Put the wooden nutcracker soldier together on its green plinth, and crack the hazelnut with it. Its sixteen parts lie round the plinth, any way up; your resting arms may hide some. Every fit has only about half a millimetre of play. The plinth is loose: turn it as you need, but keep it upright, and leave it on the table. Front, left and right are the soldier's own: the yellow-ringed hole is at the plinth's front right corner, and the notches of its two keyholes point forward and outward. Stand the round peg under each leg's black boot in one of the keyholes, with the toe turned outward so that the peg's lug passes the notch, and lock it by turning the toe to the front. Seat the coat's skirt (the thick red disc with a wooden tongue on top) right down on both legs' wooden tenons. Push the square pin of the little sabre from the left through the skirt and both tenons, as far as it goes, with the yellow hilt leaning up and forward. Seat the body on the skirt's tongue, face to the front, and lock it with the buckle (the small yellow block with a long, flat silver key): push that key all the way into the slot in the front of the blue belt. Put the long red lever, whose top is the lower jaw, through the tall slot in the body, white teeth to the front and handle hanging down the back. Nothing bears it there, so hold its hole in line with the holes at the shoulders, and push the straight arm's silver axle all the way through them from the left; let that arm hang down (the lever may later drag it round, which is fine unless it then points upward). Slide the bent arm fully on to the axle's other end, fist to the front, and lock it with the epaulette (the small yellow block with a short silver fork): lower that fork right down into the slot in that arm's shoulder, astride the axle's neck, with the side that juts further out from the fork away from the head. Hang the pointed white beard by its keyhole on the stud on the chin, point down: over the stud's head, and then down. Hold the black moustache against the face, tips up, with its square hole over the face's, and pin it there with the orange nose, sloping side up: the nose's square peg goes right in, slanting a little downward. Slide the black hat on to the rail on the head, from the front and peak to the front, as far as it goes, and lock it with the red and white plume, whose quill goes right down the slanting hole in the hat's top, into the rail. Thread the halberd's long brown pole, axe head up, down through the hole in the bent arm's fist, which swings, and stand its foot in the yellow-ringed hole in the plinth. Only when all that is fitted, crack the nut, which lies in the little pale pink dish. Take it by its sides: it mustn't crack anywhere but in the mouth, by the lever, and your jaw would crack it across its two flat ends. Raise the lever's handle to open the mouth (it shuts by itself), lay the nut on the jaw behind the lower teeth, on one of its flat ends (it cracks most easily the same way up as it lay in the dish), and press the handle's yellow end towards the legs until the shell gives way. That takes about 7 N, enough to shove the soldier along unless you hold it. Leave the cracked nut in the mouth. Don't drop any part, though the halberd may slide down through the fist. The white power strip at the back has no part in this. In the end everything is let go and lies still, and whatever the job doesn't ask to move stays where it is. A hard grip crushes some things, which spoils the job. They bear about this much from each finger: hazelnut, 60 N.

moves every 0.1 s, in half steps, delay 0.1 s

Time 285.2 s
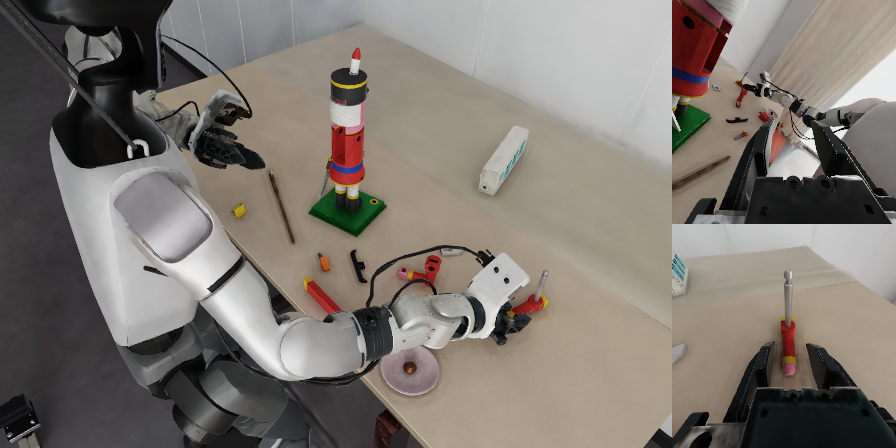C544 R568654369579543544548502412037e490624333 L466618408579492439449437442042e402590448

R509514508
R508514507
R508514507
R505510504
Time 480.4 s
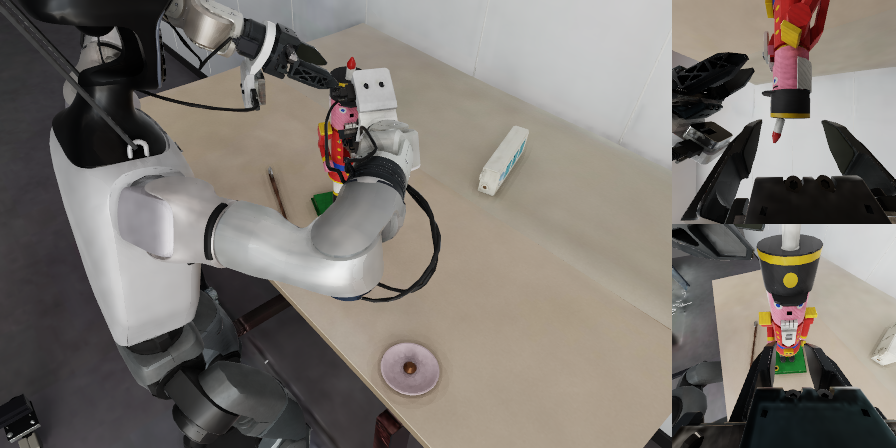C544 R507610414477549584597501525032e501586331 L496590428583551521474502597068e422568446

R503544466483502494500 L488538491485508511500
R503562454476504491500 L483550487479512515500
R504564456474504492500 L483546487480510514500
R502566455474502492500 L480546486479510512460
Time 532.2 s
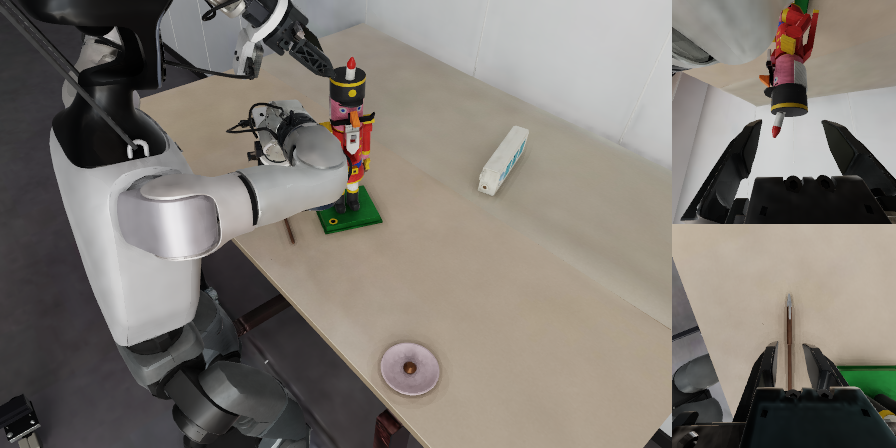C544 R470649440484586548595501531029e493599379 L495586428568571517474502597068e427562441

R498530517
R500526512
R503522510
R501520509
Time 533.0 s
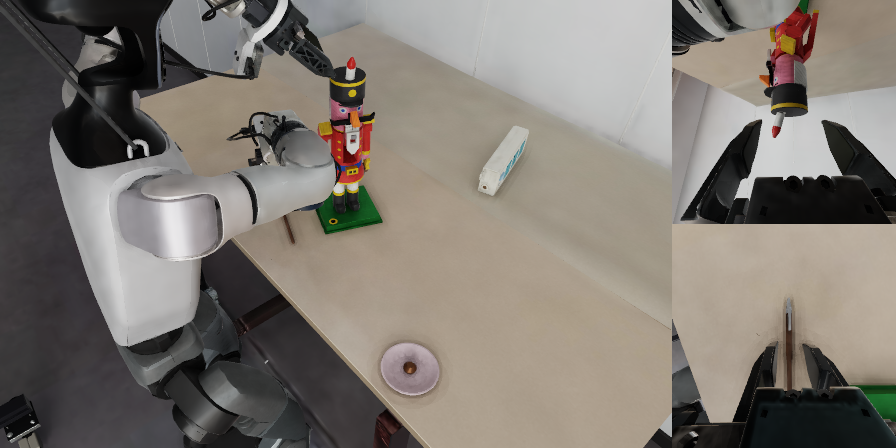C544 R469656444484586549595500530029e489602382 L495586428568571517474502597068e427562441

R500516504
R500514504
R501510502
R499508498
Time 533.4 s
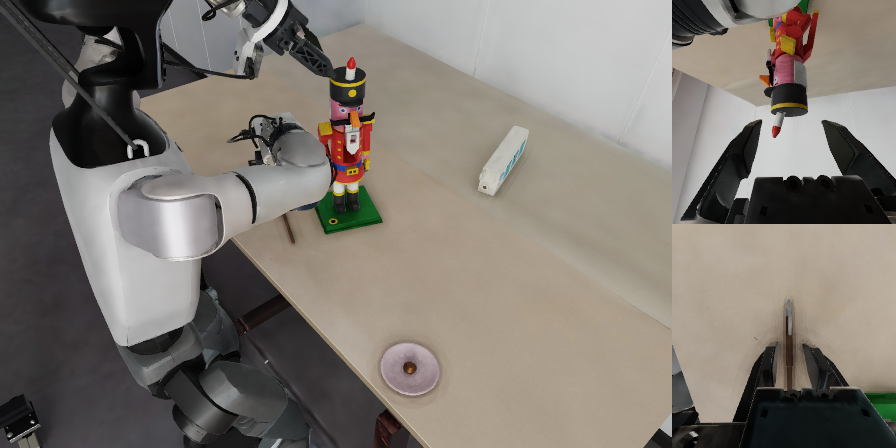C544 R469657446484586549595500530029e488603383 L495586428568571517474502597068e427562441

R500506496498502501471
R498506497498502501471
R498504497498500501485
R498504497498500501493
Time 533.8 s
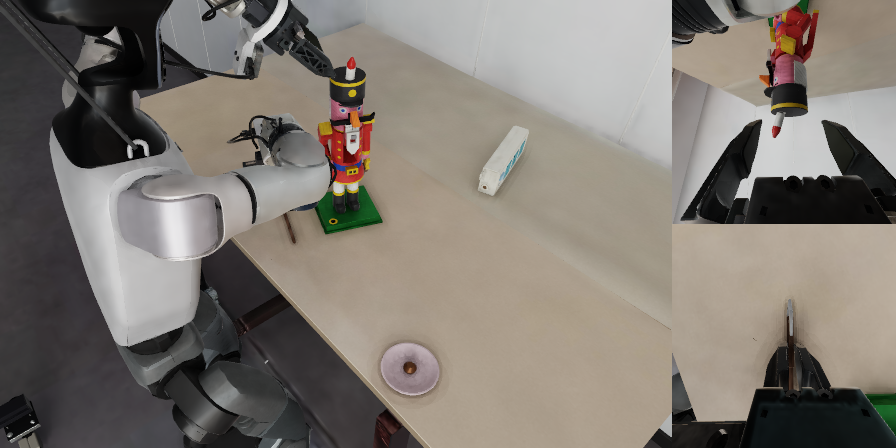C544 R469658446485586549595500530007e487603383 L495586428568571517474502597068e427562441

R498504497498500501494
R498504497498500501494
R499504498
R499504498
R499504498
R499504498
R498504497
R498504497
R498504497
R499504498
R499504498 L496504500495498503500
R501504497 L491508501490498503500
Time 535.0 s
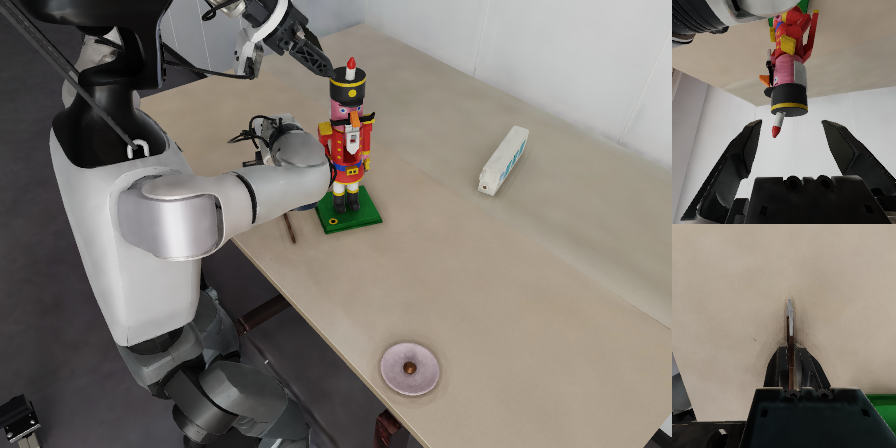C544 R469658446484586549595500530007e487603383 L495586428568571517474502597068e426562442

R498504497 L481516504479496508500
R498504497 L474522506472496512500
R499504498 L466528501462496515500
R499504498 L465530500458494515500
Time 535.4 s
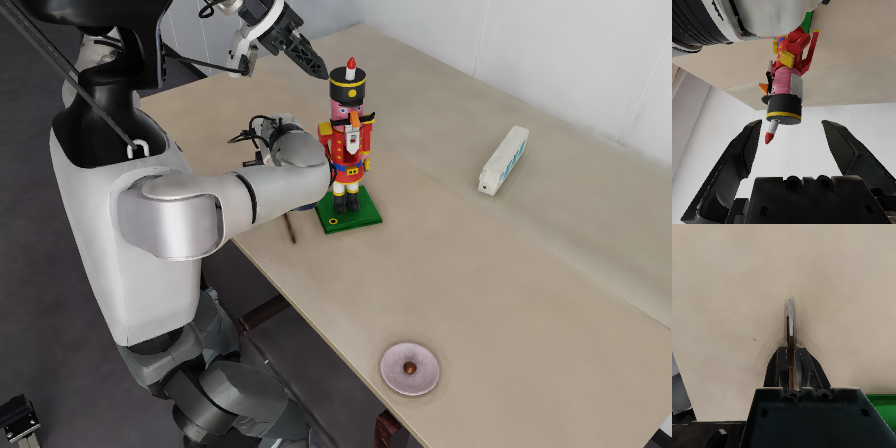C544 R469658446484586549595500530007e487603383 L491589430563577508470514594068e424564443

R501504497 L464528498456494516500
R498504497 L465526492456494516500
R498504497 L465522492455492515500
R499504498 L467520491455492515500
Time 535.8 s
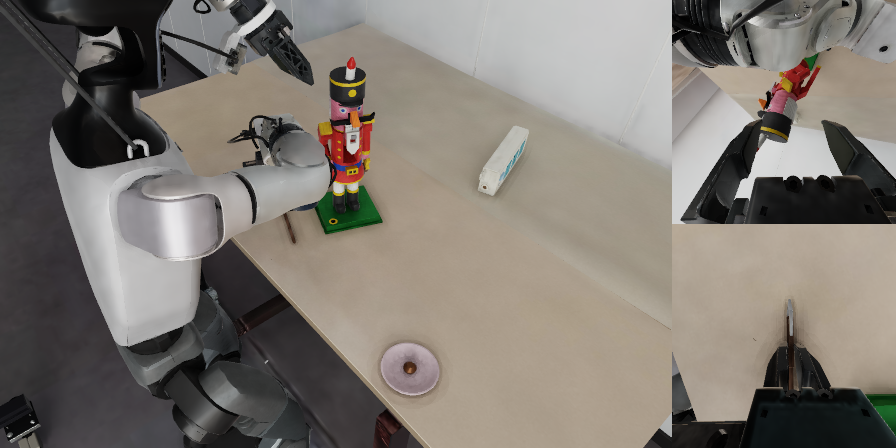C544 R469658446484586549595500530007e487603383 L486594430556582493463532587068e420567445

R499504498 L469516490454490513500
R501504497 L470512488454490513500
R498504497 L472508488454488513500
R498504497 L472508488454488513500
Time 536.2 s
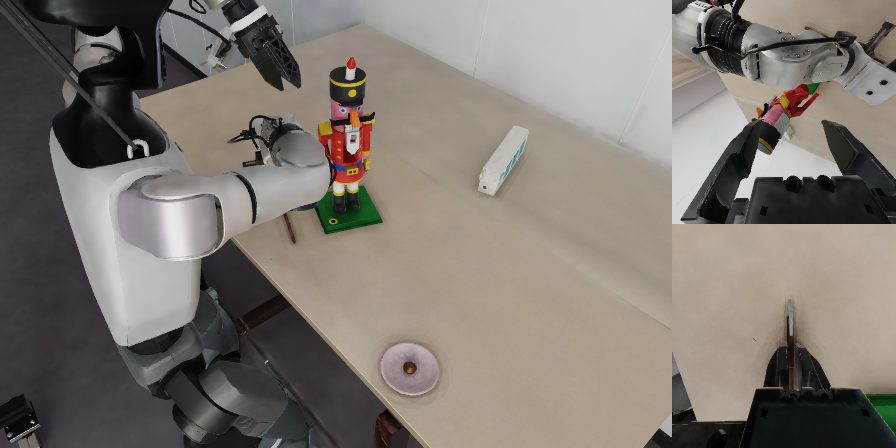C544 R469658446484586549595500530007e487603383 L480598430551582476454550573068e415570447

R499504498 L473506490454486513500
R499504498 L476504491456484512500
R501504497 L479500492456484512500
R498504497 L482500492455482510500
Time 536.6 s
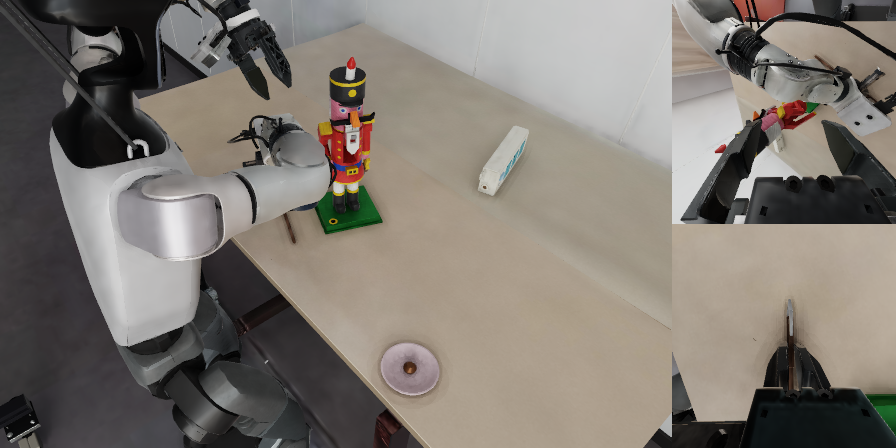C544 R469658446484586549595500530007e487603383 L475600430548578460443563553068e411573447

R498504497 L482498492455482510500
R499504498 L485498495458480511500
R499504498 L485496495458480511500
R499504498 L488498495458480511500
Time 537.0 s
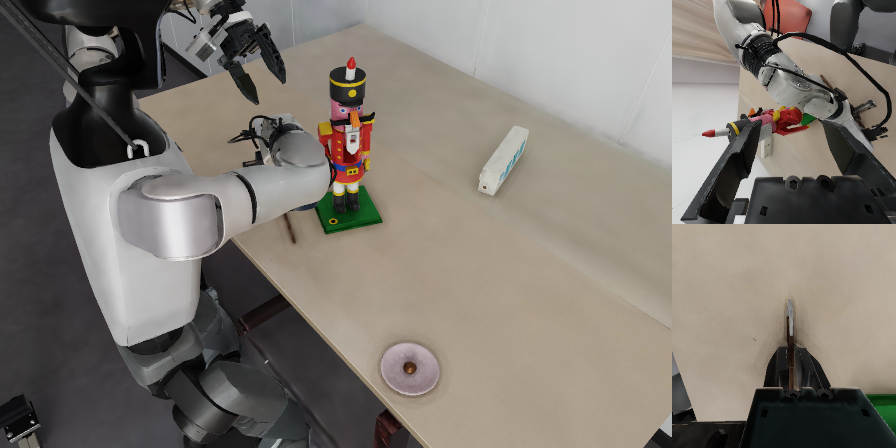C544 R469658446484586549595500530007e487603383 L472600430550569448433569529068e407575447

R498504497 L489498497458478511500
R498504497 L490496499458478511500
R498504497 L491496501458476511500
R499504498 L493498504459476510500
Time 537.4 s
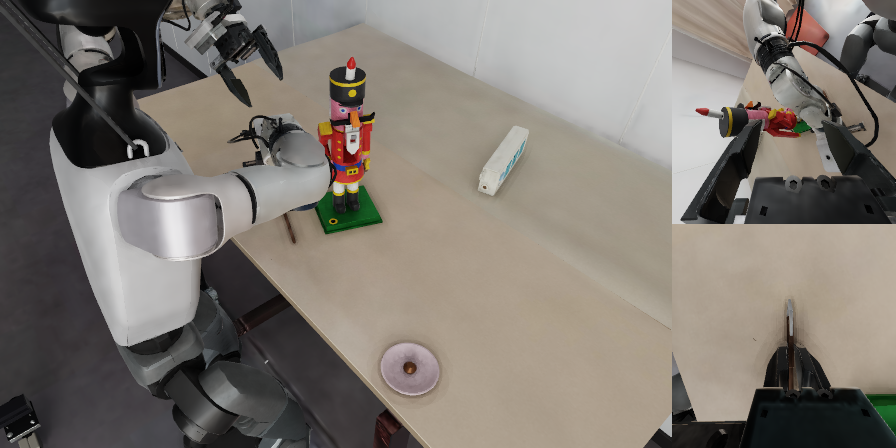C544 R469658446484586549595500530007e487603383 L470601431555558440426567498068e403577446

R499504498 L496500505459474510500
R499504498 L497498506459474510500
R498504497 L498500508461472509500
R498504497 L499500510461472509500
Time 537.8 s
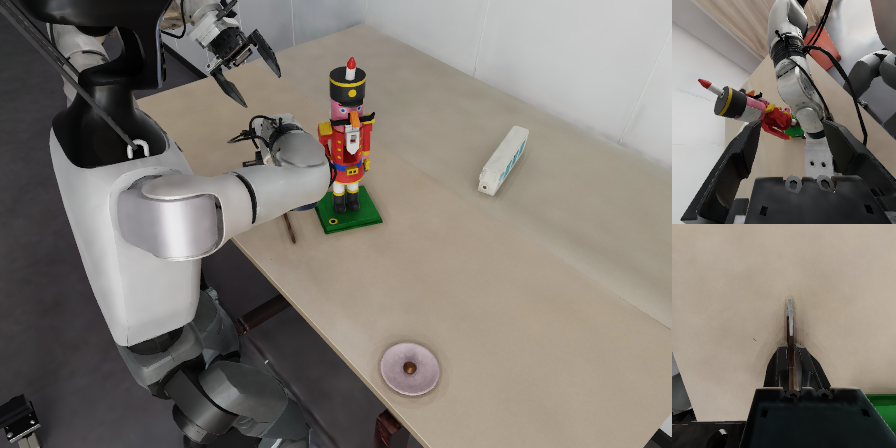C544 R469658446484586549595500530007e487603383 L468602433562548438425559471068e399578445

R499504498 L500504512462472510500
R499504498 L500506512462470510500
R501504497 L499508514464468509500
R498504497 L499510514465468511500
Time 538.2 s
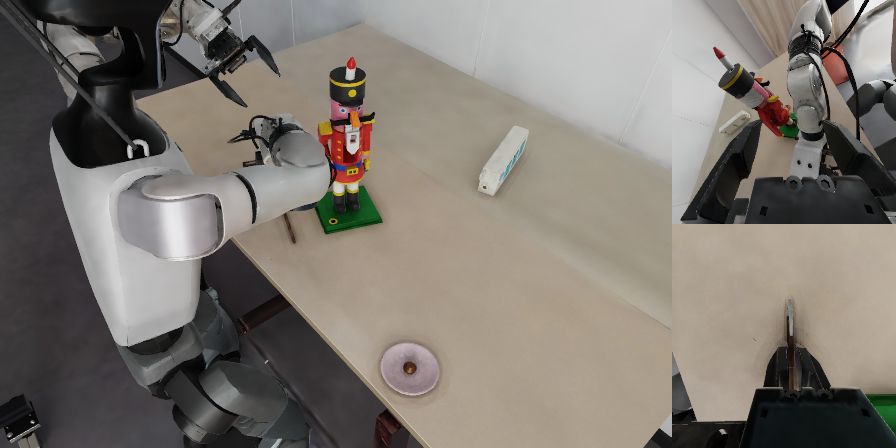C544 R469658446484586549595500530007e487603383 L468603436569541441428548449068e396579443

R498504497 L500512516465470511500
R499504498 L498514517465470511500
R499504498 L498518520467468510500
R499504498 L497518518468466512500
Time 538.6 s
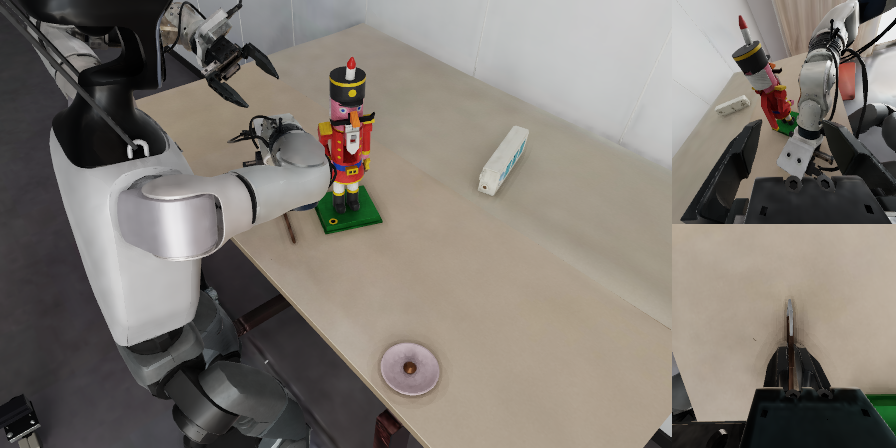C544 R469658446484586549595500530007e487603383 L467606440578536448438531428068e393580441

R498504497 L495522519468466512500
R498504497 L494524517469466514500
R498504497 L492528518469466514500e490488487
R499504498 L491530517470466513500e493486488
